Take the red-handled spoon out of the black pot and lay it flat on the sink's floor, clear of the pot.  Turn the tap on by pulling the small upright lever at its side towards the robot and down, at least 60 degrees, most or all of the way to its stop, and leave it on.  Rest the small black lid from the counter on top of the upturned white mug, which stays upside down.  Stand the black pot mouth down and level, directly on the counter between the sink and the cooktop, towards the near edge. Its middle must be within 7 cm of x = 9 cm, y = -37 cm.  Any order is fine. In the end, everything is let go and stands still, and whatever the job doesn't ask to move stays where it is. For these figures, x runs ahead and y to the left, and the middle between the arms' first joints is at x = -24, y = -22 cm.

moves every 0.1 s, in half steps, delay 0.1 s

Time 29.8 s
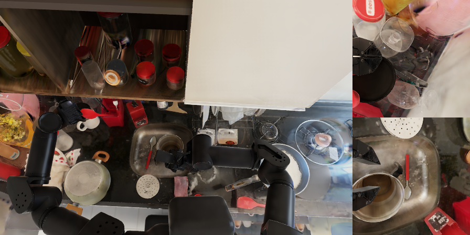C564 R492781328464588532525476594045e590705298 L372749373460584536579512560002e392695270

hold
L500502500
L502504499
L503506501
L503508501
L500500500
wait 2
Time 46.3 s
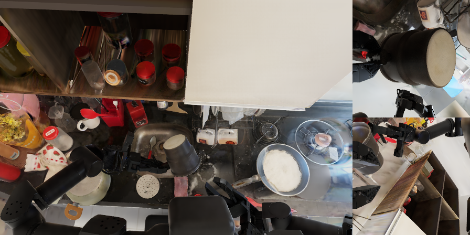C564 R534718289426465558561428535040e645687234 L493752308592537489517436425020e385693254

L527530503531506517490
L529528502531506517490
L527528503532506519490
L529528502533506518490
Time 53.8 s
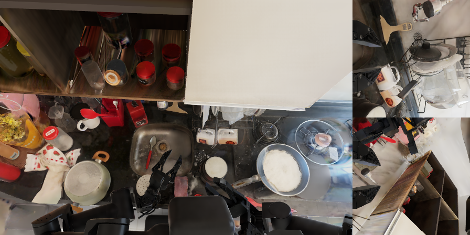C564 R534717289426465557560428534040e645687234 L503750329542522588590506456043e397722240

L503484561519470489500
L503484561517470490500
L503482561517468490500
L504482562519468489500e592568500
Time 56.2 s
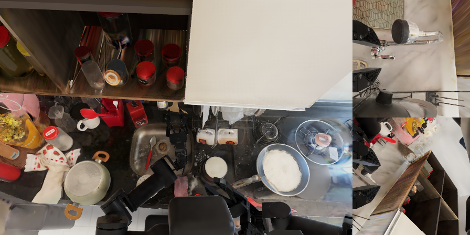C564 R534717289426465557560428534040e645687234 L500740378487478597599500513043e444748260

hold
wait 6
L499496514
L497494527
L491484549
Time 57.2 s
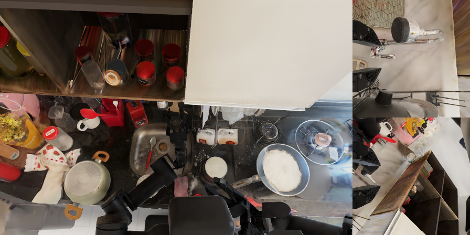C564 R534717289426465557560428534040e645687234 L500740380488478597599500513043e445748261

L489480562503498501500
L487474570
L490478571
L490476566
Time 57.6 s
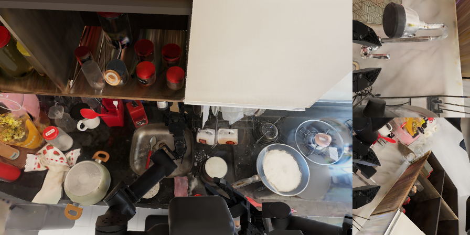C564 R534717289426465557560428534040e645687234 L498737392487478597599500513043e448745268

L489478562e512474549
L489482548e503476542
L489482537
L482490517
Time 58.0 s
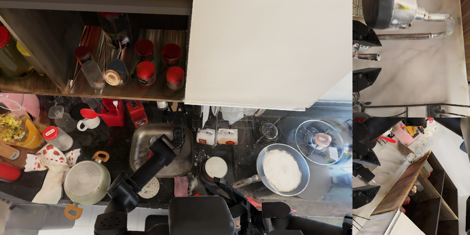C564 R534717289426465557560428534040e645687234 L496734403487478597599500513043e450741276

L476496502
L475498489
L478502483e466498494
L481506479e468498493
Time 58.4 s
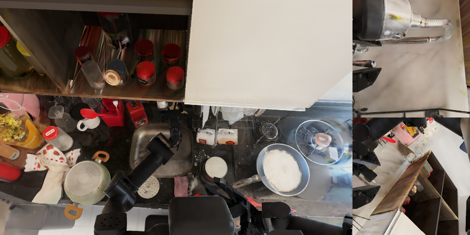C564 R534717289426465557560428534040e645687234 L493732404487477596599500513043e447741276

L483506478
L483508478
L483512478
L481516479
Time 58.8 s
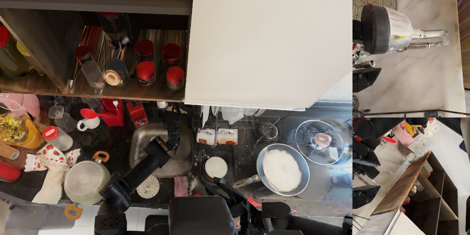C564 R534717289426465557560428534040e645687234 L490733399487477597599500513044e442741274

L482516481
L486514487
L488512491
L488512491
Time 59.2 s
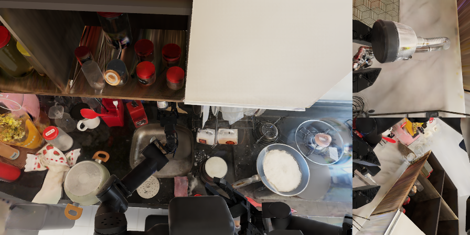C564 R534717289426465557560428534040e645687234 L488735397488477597599500513044e440742272

L488514491
L488514491
L490510494
L490512494
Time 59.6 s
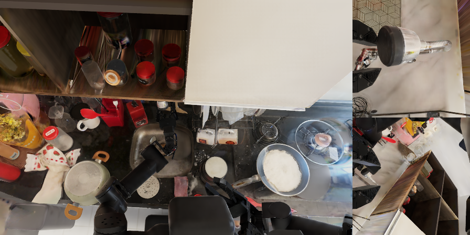C564 R534717289426465557560428534040e645687234 L488737395488477597599500513044e439742271

L489512493
L490512494
L491510496
L492506498
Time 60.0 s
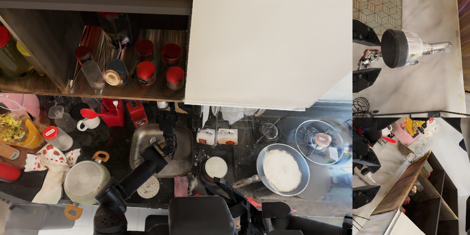C564 R534717289426465557560428534040e645687234 L487738394488477597599500513044e439742270

L493506500
L493506500
L493506500
L493504500
L493504500
L496502500
L496500500
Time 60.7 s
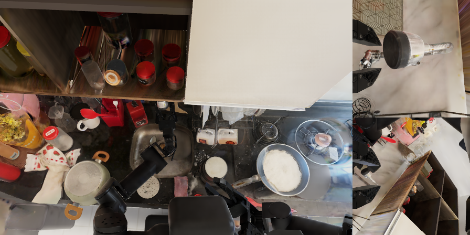C564 R534717289426465557560428534040e645687234 L487738394487477597599500513045e438743270

L496502500
L495504499
L495506499
L495508499
L495508499
L495508499
L496506500
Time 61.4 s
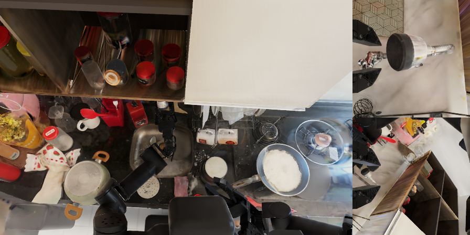C564 R534717289426465557560428534040e645687234 L486739393487477596599500513045e438743269

L497506499
L496508498
L496508498
L497508499
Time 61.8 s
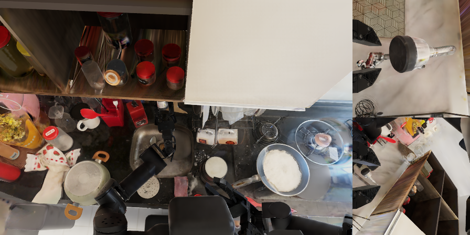C564 R534717289426465557560428534040e645687234 L485740393487477596599500513045e438743269

L497510499
L496512498
L496514498
L496516498
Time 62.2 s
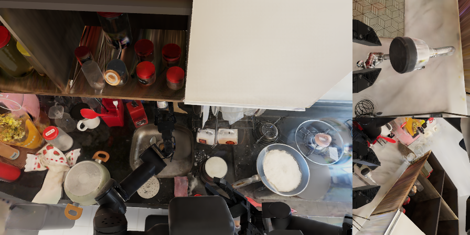C564 R534717289426465557560428534040e645687234 L485740393487476596599500513045e438743269

L500500500500500500500
hold
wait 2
L501498497
L503494494
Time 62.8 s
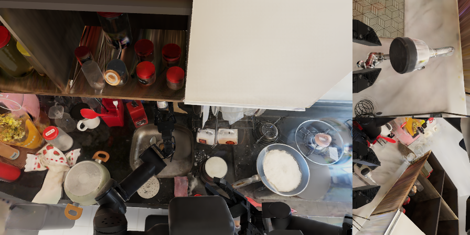C564 R534717289426465557560428534040e645687234 L485740393487476596599500513045e438743268

L509490476500500500515
L516488463502502499515
L527494447502504499512
L531502438
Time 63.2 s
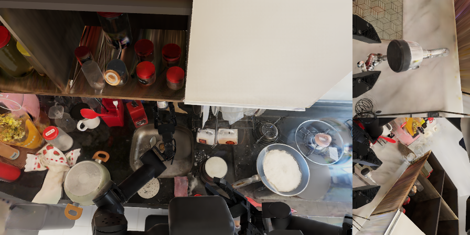C564 R534717289426465557560428534040e645687234 L486739388486476596599500514057e436744266

L534506434
L529506442
L522504455e503514466
L520502463e505512469
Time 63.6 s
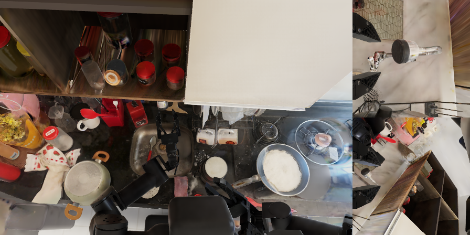C564 R534717289426465557560428534040e645687234 L490740376487476596599500514060e434745260

L516502468
L516500472
L516498477
L515498482
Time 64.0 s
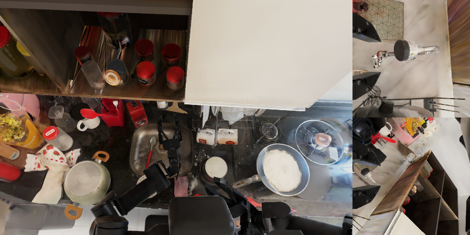C564 R534717289426465557560428534040e645687234 L492741370486476596599500514060e435747256

L513496486
L511498487
L511498487
L511496487
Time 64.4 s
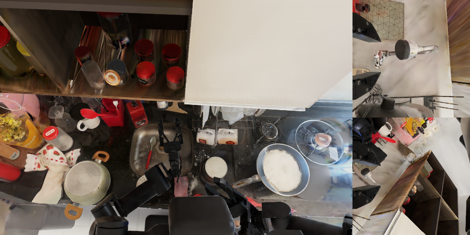C564 R534717289426465557560428534040e645687234 L493741368486476596599500514060e435747255

L511496487
L510496490
L510496494
L508494498
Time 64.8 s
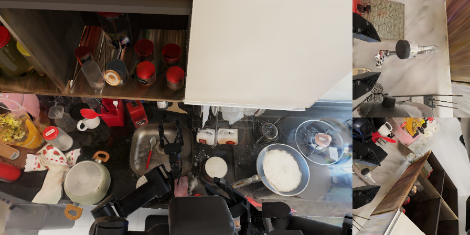C564 R534717289426465557560428534040e645687234 L493742366487476596599500514060e434747254

L508494498
L508494498
L508494498
L506496499
L504496500
L504496500
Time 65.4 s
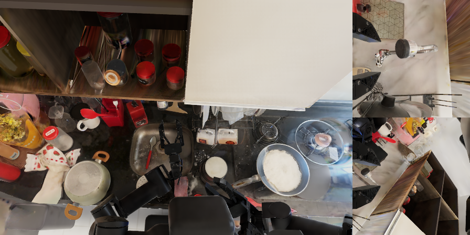C564 R534717289426465557560428534040e645687234 L494741366487476596599500513060e434747254

hold
hold
hold
hold
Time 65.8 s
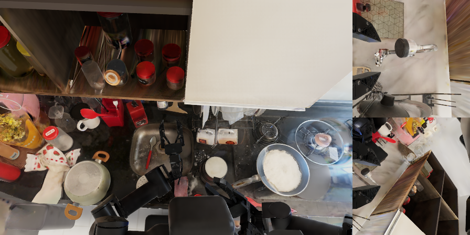C564 R534717289426465557560428534040e645687234 L494741366487476596599500513060e435747254

hold
hold
hold
hold
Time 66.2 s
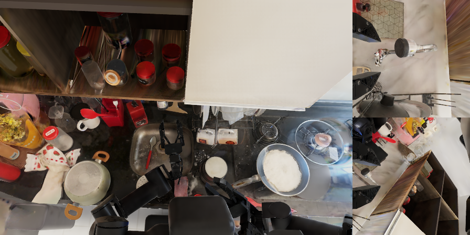C564 R534717289426465557560428534040e645687234 L494741366487476596599500513060e435747254

hold
hold
hold
hold
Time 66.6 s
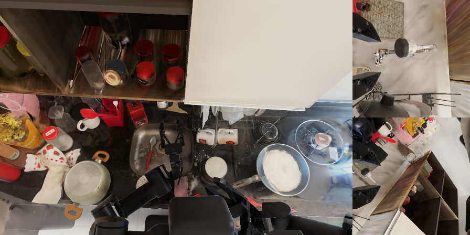C564 R534717289426465557560428534040e645687234 L494741366487476596599499513060e435747254

hold
hold
hold
hold
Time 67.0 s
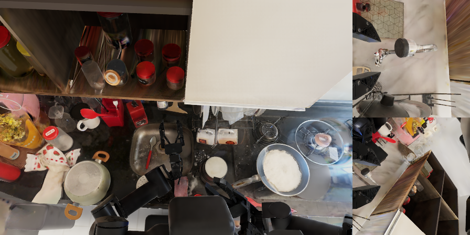C564 R534717289426465557560428534040e645687234 L494741366487476596599500513060e435747254

done
